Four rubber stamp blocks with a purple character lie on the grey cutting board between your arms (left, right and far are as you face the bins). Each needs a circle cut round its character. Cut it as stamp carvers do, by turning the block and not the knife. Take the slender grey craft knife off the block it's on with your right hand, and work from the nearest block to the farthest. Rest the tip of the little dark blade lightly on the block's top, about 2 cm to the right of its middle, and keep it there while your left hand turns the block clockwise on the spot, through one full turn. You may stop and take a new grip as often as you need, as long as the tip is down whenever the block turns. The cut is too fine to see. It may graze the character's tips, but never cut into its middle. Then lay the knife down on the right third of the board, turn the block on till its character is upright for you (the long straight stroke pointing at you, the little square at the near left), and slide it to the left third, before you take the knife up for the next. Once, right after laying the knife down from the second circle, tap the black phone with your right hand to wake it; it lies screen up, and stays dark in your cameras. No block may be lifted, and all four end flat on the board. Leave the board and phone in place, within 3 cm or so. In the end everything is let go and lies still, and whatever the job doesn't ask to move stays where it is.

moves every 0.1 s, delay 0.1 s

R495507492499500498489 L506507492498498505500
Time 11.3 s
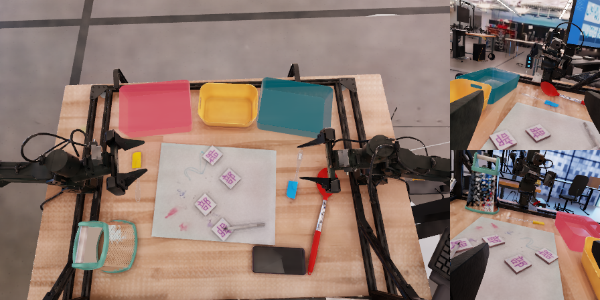C571 R549695309400507497496477597080 L444686313597492522521487403080

R491514485498500495489 L513512485495496511500
R483522474496501490483 L522521475491492519500
R487517482497501492489 L516515483494494513500
R496506493498500498493 L506504493498497504500
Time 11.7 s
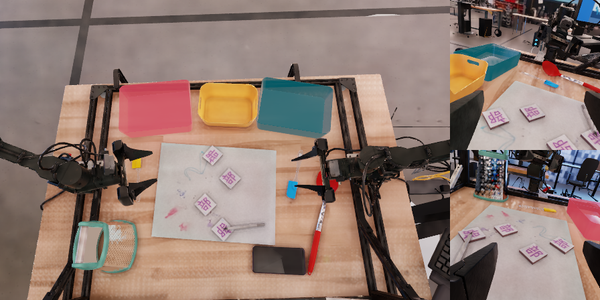C571 R544701301402517498494482598060 L450693306595514529531483407080

R500503500
hold
hold
hold
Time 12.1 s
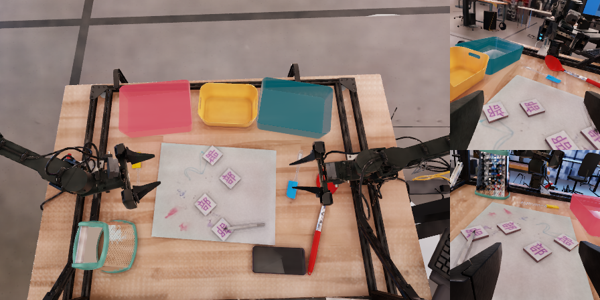C571 R544702301402519496492481598059 L451693306595514529530485406080

hold
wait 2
R492504493499500498484 L506507492497498505500
R484509486498500496484 L513513484495497511500
R474515474496500493491 L522522472491493519500
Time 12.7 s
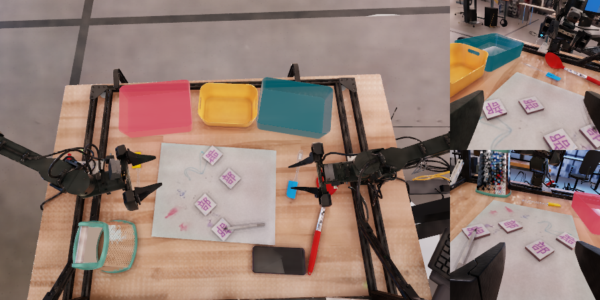C571 R542703298402521495492483598045 L453695303593521530534483408080

R468522466495500490500 L529529465489491525500
R472531461494500488492 L531531460488490527500
R478538460494500488492 L531532460488490527500
R483541459494500488489 L531533460488490528500
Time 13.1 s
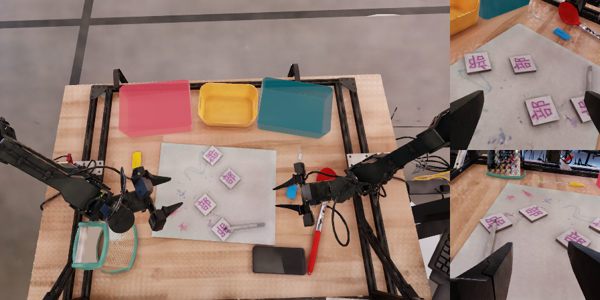C571 R532717283408538493489491599037 L465708288574558535552485416080

R484541460494500488493 L531532460488490528500
R483537469496500491500 L530532460488491528500
R481534479497500494500 L530532459488491528500
R483525490 L528531469490493521500
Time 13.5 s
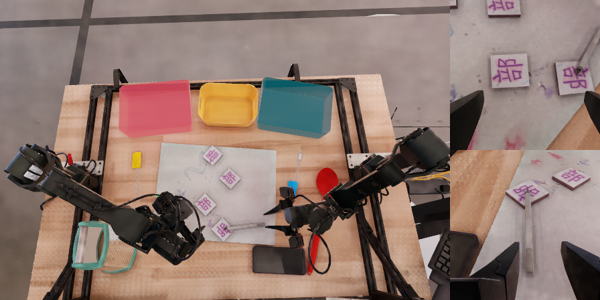C571 R525732271413549492489497599030 L478722272540587530567495426080

R486517495 L527529478493495515500
R493508499 L520523489497498507500
R498502500 L515516496
L506509500
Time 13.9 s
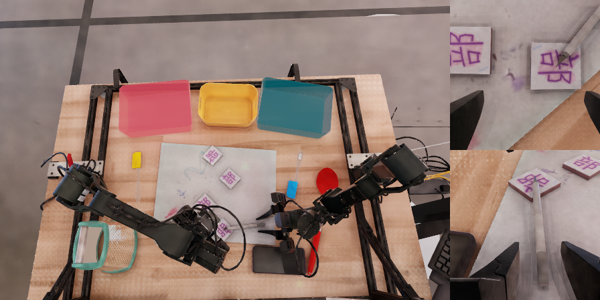C571 R522736269414550491489499599030 L486732267527593526571499429080

L503503499
hold
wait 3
R497502500500500500494
R493503502500501500494
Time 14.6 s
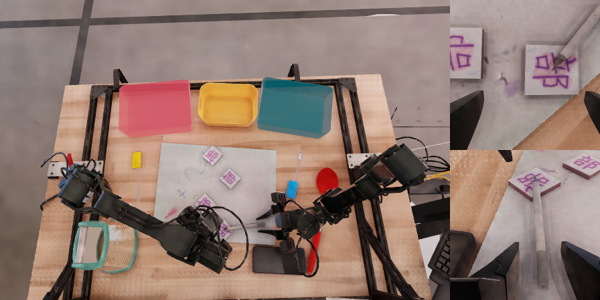C571 R522737269414550491489499599028 L487732267527593526571499429080

R494507501
R496510501
R498508500500500500475
R499504500500500500475
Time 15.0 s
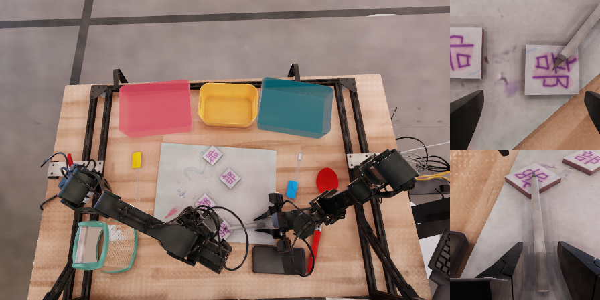C571 R520740270414550492490499599013 L487733267527593526571499429080

R500502500500500500487
R500502501500500500493
R501501501500500500493
R501501501500500499493
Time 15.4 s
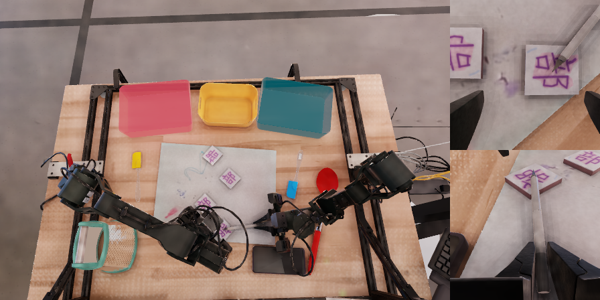C571 R520739270413549491489499599008 L487733267527593526571499429080

hold
hold
hold
R501502501
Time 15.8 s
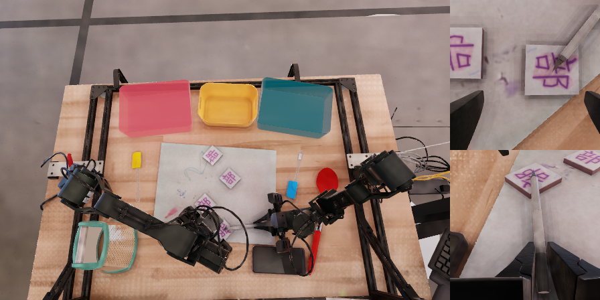C571 R520740270414550491489499599008 L487733267527593526571499429080

hold
hold
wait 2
R501495500 L508500500500499500490
R501490500 L515499500501499500490
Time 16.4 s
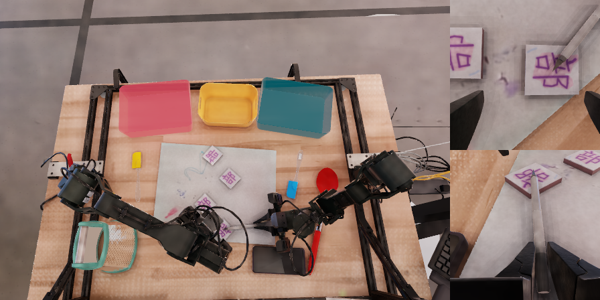C571 R520739270414550491489499599008 L488733267527593526571499430077

R502482497500502496493 L520499501501498500494
R503474495499505492493 L520499500
R507472491498509483493 L512499500
R510473489497512477493 L504499500
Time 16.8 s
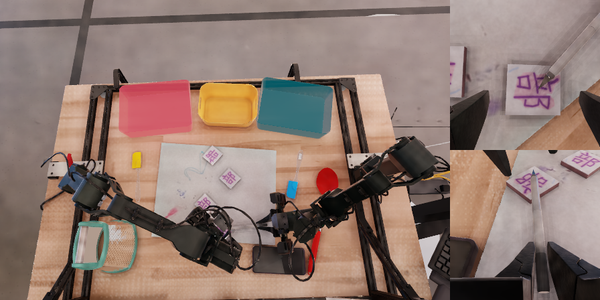C571 R522732268421561496495500600008 L495732268526592527572500431071

R512473486497513474493
R513475486497514474493
R509479488497511481493
R506485492498507487493
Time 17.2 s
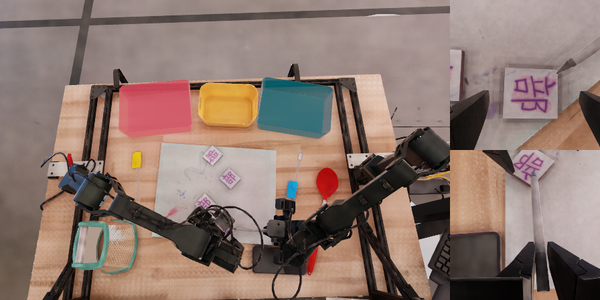C571 R528723264447585508515500599008 L495732268526592527572500431071

R501493496499503494493
R499496498
R499498499
R498497499
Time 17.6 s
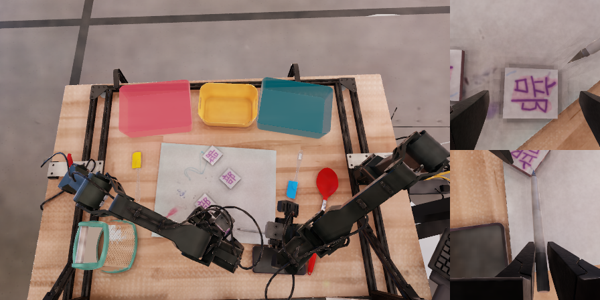C571 R528722263453588509517499599008 L495732268526592527572500431071

R498497498
R499498499
hold
hold
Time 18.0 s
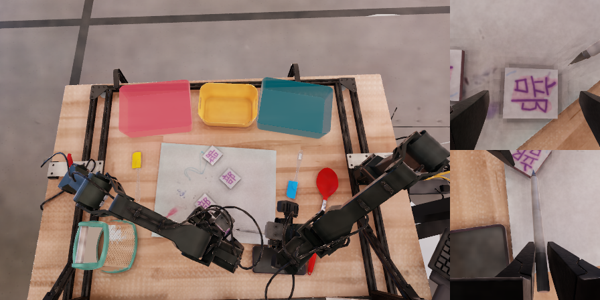C571 R528721263452587508517500599008 L495732268526592528572500431071

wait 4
R498502501 L500506499
R495504501 L501511500
R492506501 L501515500500500500492
R490507501 L500517500500500500492
R490508501 L500512500501501500495
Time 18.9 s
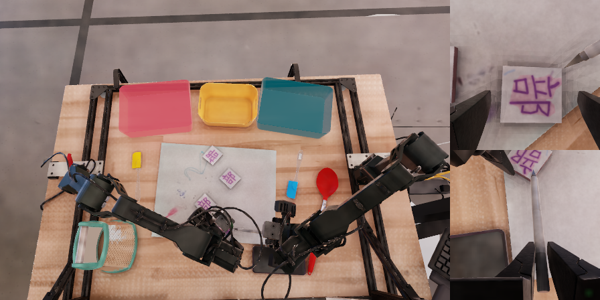C571 R525723263452587509517500599008 L495738268526592528572500431065

R491507500 L500506500
R496507500 L500502500500500500482
R499505500 L500501500500500500482
R500505500 L500500500500500500487
